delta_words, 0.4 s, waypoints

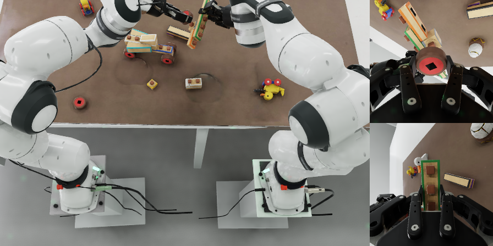R 71 946 803, -69 52 50, 57 82 -6, 32. L 0 913 763, 74 66 17, -52 39 76, 52. Camera 1153, 0 93 36, 100 0 0

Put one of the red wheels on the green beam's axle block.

R right 0 close 32 L right 5 down 10 tipaway 1 cw 1 tipright 1 close 40
